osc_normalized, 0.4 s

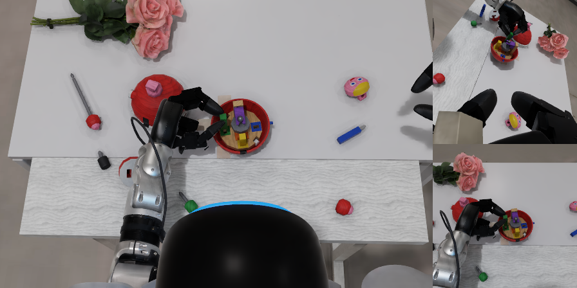R 300 -250 204, 12 82 -55, 89 15 43, 16, tips -8 66 125, -12 89 122, -48 36 55. L 330 37 86, 11 -99 -13, 99 10 7, 9, tips 16 77 121, 16 92 126, 51 47 52. Camera -1 2 845, 35 5 -93, -1 -100 -6

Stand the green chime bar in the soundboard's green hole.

[0.000, 0.000, 0.000, 0.000, 0.000, 0.000, 0.55, 0.000, 0.000, 0.000, 0.000, 0.000, 0.000, 0.000, 0.000, 0.000, -0.001, -0.003, -0.040, 0.000, 0.000, 0.000, 1.00, 0.000, 0.000, 0.000, 0.000, 0.000, 0.000, 0.000, 0.000, 0.000]
